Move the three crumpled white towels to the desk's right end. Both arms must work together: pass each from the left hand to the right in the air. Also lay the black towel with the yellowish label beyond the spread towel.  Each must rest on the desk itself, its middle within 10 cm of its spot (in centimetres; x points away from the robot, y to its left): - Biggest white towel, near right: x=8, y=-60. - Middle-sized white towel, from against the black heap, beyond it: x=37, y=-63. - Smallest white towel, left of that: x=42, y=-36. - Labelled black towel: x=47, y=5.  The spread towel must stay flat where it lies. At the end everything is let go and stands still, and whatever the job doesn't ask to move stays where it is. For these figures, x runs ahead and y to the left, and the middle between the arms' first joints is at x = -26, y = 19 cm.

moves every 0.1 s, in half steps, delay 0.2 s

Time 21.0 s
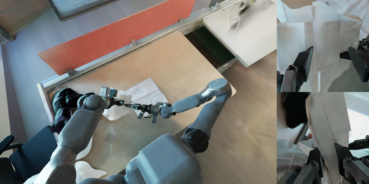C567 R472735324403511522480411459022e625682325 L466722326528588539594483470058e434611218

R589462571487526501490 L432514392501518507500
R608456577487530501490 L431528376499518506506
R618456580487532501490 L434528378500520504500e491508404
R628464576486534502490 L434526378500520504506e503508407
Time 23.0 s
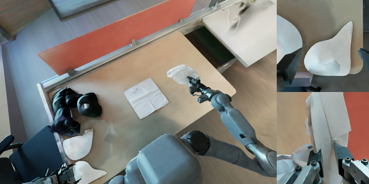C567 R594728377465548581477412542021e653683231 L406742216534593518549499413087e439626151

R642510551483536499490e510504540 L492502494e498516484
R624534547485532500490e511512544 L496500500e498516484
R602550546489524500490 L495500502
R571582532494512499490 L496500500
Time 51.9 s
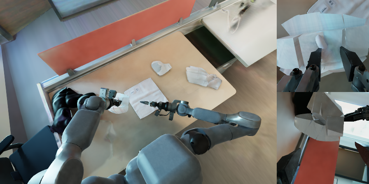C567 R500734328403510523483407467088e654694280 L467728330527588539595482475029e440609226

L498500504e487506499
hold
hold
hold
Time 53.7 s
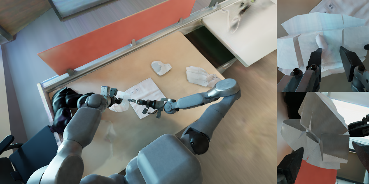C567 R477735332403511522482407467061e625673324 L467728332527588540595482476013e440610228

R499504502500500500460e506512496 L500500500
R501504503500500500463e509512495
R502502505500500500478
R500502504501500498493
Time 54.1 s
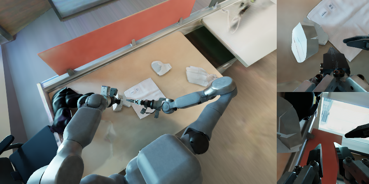C567 R476735332403511522482407467007e622673327 L467728332527588540595482476000e440610228

hold
hold
hold
Re506510496
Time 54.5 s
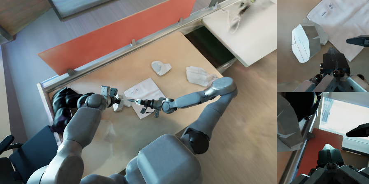C567 R476735332403511522482407467000e623673326 L467728332527588540595482476000e440610228

Re506510496
hold
hold
hold
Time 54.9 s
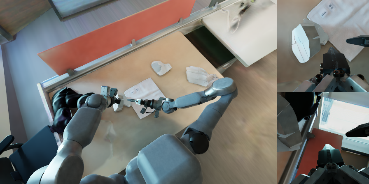C567 R476735332403511522482407467000e624674326 L467728332527588540595482476000e440610227

R505500498491500500514 L499506493504498502514
R510496498484500502507 L499512487507496503508
R516488498472502503509 L499522473510494507517
R521484496463502505500 L497526468514494508511e469508466
R526480496455502506511 L497532457515492511524e460512462
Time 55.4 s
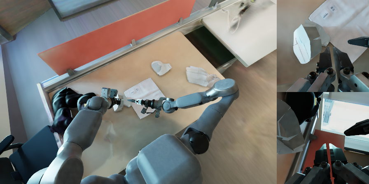C567 R478736331403514520482404479007e628676322 L466730331523586546596486477010e439610225

R529480500452504505509 L504536453517492510518
R529476500452504505514 L508542449517494510528
R528474497451502506510 L502544448518492513520
R527474499451502506515 L502540457517492512525
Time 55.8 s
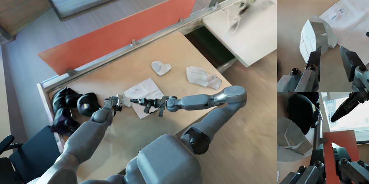C567 R483733330403518516484402514019e638680312 L465735325513580559598497483037e435611220

R528476502452504505511 L504540462511494509516e484514521
R525474503452504505515 L502532472510496507518e480518524
R523474502451502506511 L507526479509496504511
R520476505453502507515 L504526482506496505509
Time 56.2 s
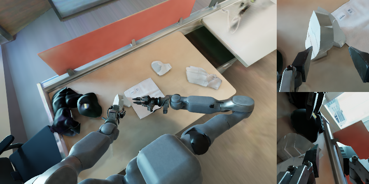C567 R488731329403521510486412545033e646685301 L464740320504573568599506488061e434612222

R519480511454504504510 L503530484506496505500
R517478510457502503515 L499534487510496507505e479536556
R518474513459502503511 L499542487511494509500e471552573
R517470516454502504517 L505550489512492508507
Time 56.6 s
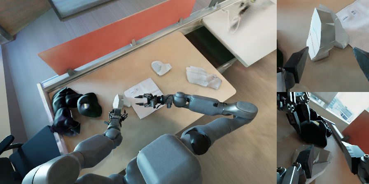C567 R492726328402521503489437577051e649690294 L463745318497566575599513493072e433616233

R514470517452504505512 L509554495514494508505
R510468522453504503518 L506552496512494508507e499578603
R508470521453502503512 L501546498510494507500e487586582
R504472520459502503515 L502534501509496504500
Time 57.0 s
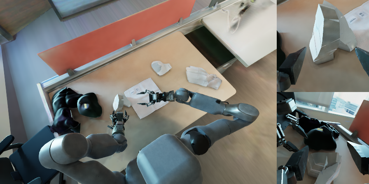C567 R494721330402518498491464593067e650691292 L463752318490558581598519499079e433626249

R503478517463502503510 L502528501506498505500
R503482512473500501510 L500516500e470546513
R503486512480500500506 L500508500e445540486
R501492507491500500500
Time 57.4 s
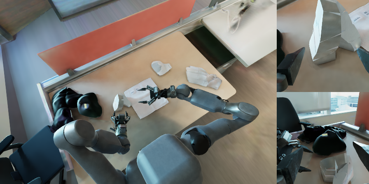C567 R495717333401515494492493599083e649691293 L463758319485552584597523503082e433637261

R500498504
hold
hold
hold
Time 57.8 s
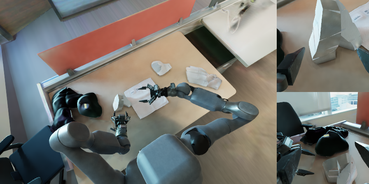C567 R496715334401514493492499600087e649691294 L463758319485552584597523503082e426643259

hold
L495510522
L490522546
L484528559500498500506e455552493
L484530559500498500506e446562489
L488530556
L490530555
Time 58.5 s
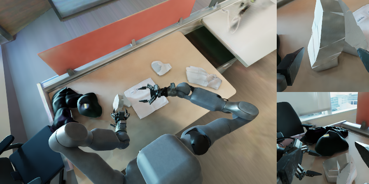C567 R496715334401514493492499600087e649690294 L461764328485553584597523503087e422649259

L491528549e469556495
L491526544e463562490
L493516525501498498460
L500504511503500499460
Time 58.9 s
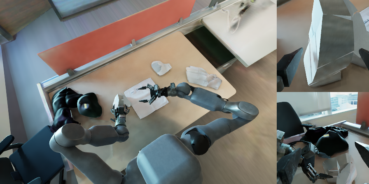C567 R496715334401514493492499600087e649690294 L459769338485553584597523503088e417657259

L502500501501500498460e485516489
L498502499500500500460e482518485
L500500500500500500460
L503500499500500500460
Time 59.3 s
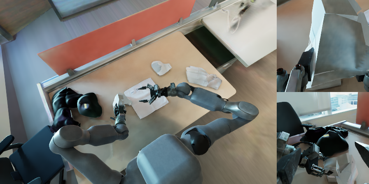C567 R496715334401514493492499600087e649690294 L459770339485552584597523504046e414662257

L500498500500500500460
L500500500500500500460e486512487
Le486512487
hold
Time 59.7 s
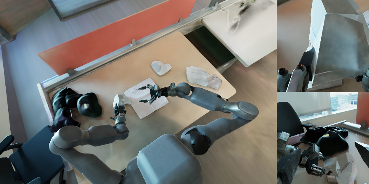C567 R496715334401514493492499600087e649690294 L459770339485552584597523503046e413663257

hold
hold
hold
hold
hold
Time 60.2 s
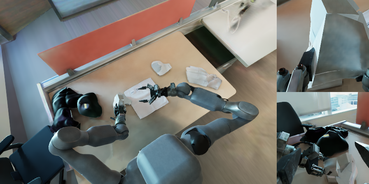C567 R496715334401514493492499600087e649690294 L459770339485552584597523504046e412664256

hold
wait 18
L500474500
L498450499
L502436501
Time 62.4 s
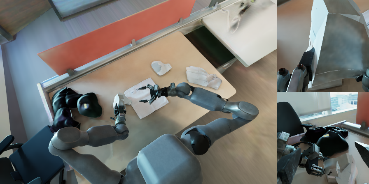C567 R496715334401514493492499600088e649690294 L459769339485552584597523504046e411663255

L502440501500502500490
L504450500495512502490
L502456501491520505490
L496448500485526509490
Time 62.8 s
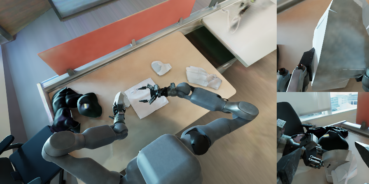C567 R496715334401514493492499600088e649690294 L459758339488554583597523500046e410653247

L492440499482530510490
L490430502484532510490
L486432502483530512490
L487432505483530512490
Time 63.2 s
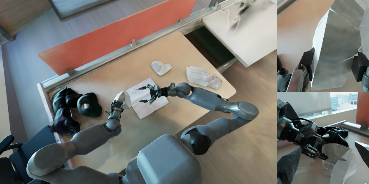C567 R496715334401514493492499600088e649690294 L460749337502564576593527474046e410640233

L487434505484532510490
L487444505484530510490
L484452506486528511490
L489460504484530510490
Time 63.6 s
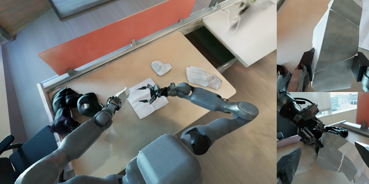C567 R496715334401514493492499600088e649690294 L459738336515575565582528449046e414629223

L489464504482530510490
L491466505483530512490
L491470505483530512490
L492472503482532511490
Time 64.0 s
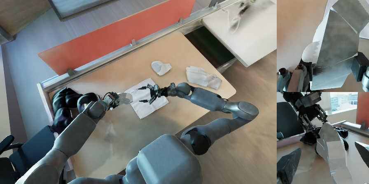C567 R496715334401514493492499600088e649690294 L459732335522583551567525431046e418625222

L494472504482532510490
L493472506482532510490
L495476502482532511490
L497478503482532511490
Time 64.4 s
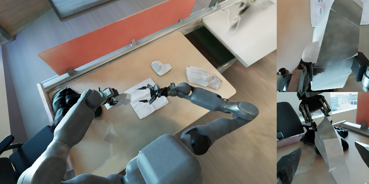C567 R496715334401514493492499600088e649690294 L459728333526591533546518413046e424621228

L498478504482532510490
L497478503484532510490
L497478503484530510490
L500482504488524508490e505520537
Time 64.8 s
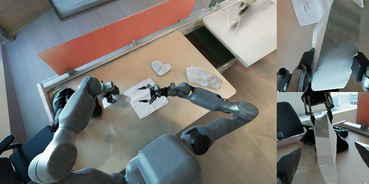C567 R496715334401514493492499600088e649690294 L459724331524597511520506402046e431620238

L499488506491516505490e494522528
L505492504496508500490
L502496505
hold
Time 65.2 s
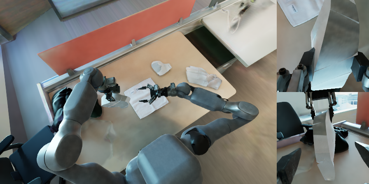C567 R496715334401514493492499600088e649690294 L459722331521598501507499400046e433622244

hold
hold
hold
hold
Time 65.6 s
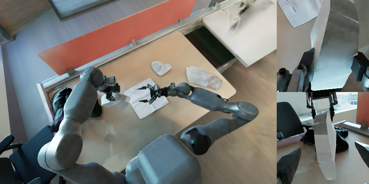C567 R496715334401514493492499600088e649690294 L459722331521598501507500400046e433623245

hold
hold
hold
hold
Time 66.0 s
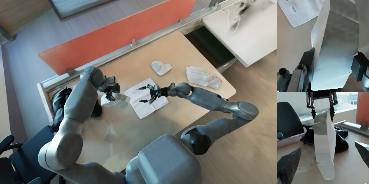C567 R496715334401514493492499600088e649690294 L459722331521598501507499400046e433623245

hold
hold
hold
hold
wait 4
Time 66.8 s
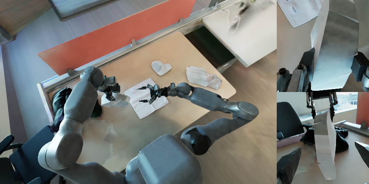C567 R496715334401514493492499600088e649690294 L459722331521598501507499400046e433623245

hold
hold
hold
hold
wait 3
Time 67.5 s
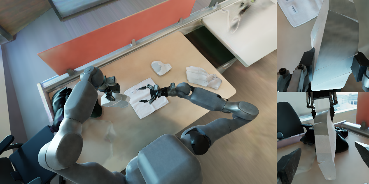C567 R496715334401514493492499600088e649690294 L459722331521598501507499400046e433623245

hold
hold
hold
hold
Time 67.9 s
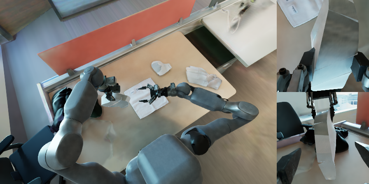C567 R496715334401514493492499600088e649690294 L459722331521598501507499400046e433623245

hold
hold
hold
hold
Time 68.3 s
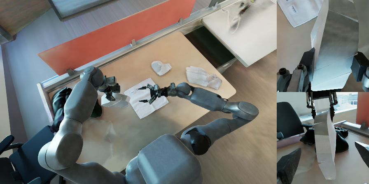C567 R496715334401514493492499600088e648689296 L459722331521598501507499400046e433623245

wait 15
R476506494500506500500
R453512487501510498500
R430520466499508497500
R417524465497510497500
R421526466497504497500
R428522470499500497500
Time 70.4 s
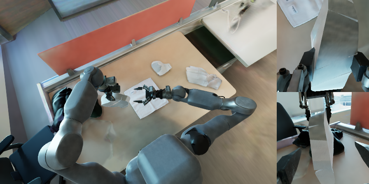C567 R483718334401515504503498600088e642683305 L459722331521598501507499400046e433623245

R434520486
R435520488
R440516497
R446514498
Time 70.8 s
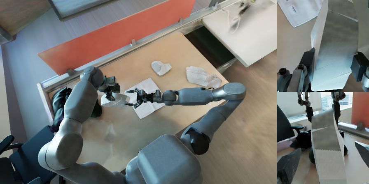C567 R471720331401515504504499600088e630674320 L459722331521598501507499400046e433623245

R468508499498498499460
R490504498498498499460
R500502500500500500460
R501500498500500500460
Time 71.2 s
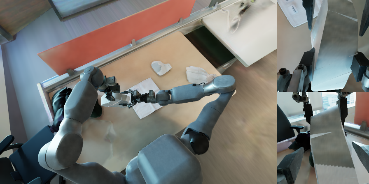C567 R463722331401516503503499600061e619670328 L459722331521598501507499400046e433623245

R500500491500498500460
R500500491500498500460
R500500491500498500460
R500500491500498500460
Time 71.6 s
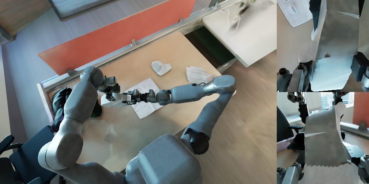C567 R463722332401516504504499600047e619670328 L459722331521598500507499400046e433623245

R500500491
R499498493
R499498493
R499498493
R499498493
R499498493
R499498493
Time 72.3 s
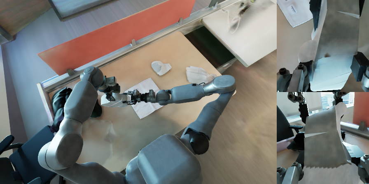C567 R463722332401516504504499600047e619670328 L459722331521598500506499400046e433623245

R499498493
R499498493
R499498493
R499498493
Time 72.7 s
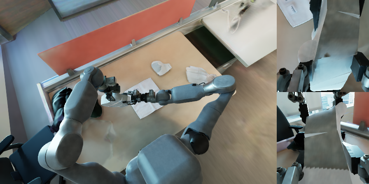C567 R463722331401516504504499600047e619670328 L459722331521598500507499400046e433623245

R499498493
R499498493
R499498493
R499498493
R499498493
R499498493
R499498493
R499498493
R499498493
R498498495
R498498495
R498498495
R498498495
R498498495
R498498495
R498498495
R498498495
R498498495
R498498495
R498498495
R498498495
R498498495
R498498495
R498498495
R498498495
R498498495
R498498495
R498498495
R498498495
R498498495
R498498495
R498498495
R498498495
R498498495
R498498495
R498498495
R498498495
R498498495
R498498495
R498498495
R498498495
R498498495
R498498495
R498498495
R498498495
R498498495
R500498496
R500498496
R498498495
R498498495 L501498503500500500535
R498498495 L501496503500500500535
R498498495 L500496500500500500531
R500498509 L502498496500500500513e485510495
R501498513 L494474495500500500506e485504489
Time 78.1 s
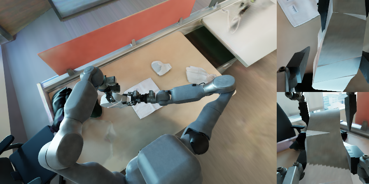C567 R463722329401516502502499600046e619670328 L459721332520598501507500400072e433623245

R501498512 L492450494
R529496509 L479432497500500500507
R557496506 L472428498500500500505
R582496509 L470452498501494498500
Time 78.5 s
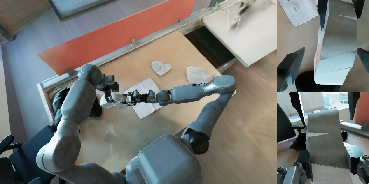C567 R464722330401516502502499600046e623671325 L457713331520598501506499400084e431622243

R595494514 L476476500503488499500
R602494546505512489490 L472494494502476496500
R604496571514520478490 L467498490503468497500
R604486591520524476490 L450510484504458495500
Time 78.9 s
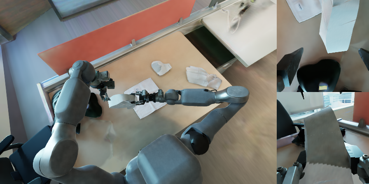C567 R482724333403522504504498600046e639681309 L452706332522597505515502401087e430621238

R605486602520524476490 L443518481505452494500
R605490607520524474490 L435526479505450494500
R607494612520524474490 L437528480505450494500
R607496608519524472490 L437528478503448493500
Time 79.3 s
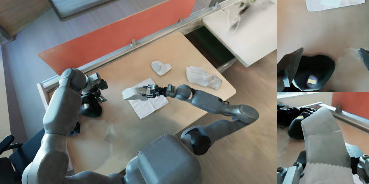C567 R504724351411539523517482597046e650695289 L440709331522596518547506412087e425621229

R609500609519524472490 L436528477503448493500e497488453
R608500606519522472490 L437526480505450494500e508482458
R611508605518522471490e505480494 L431528478504448495500
R609508604518524471490e504472500 L434528477505448494500
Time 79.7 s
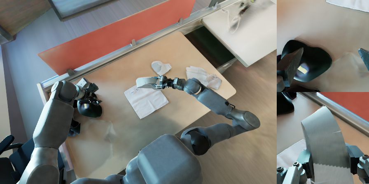C567 R525725372426552542525464590046e652698284 L427713329517594531577507436087e421621219

R610514602517524468490 L437528478505450494500e504492467
R608514601517522468490 L439528479505450494500e517480477
R608514601516522470490 L433528478504448495500
R606514601516522470490 L436530477503448493500
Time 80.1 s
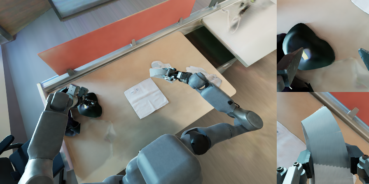C567 R547727394447559560529446579046e652695284 L414717327508591541595505470087e420620212

R608514601518522469490 L439528479503450493500e520482496
R608516601518522469490 L448524483505458494500e537470510
R609520600516522470490 L453520483503466497500
R608522597516522470490 L465516484501476498500
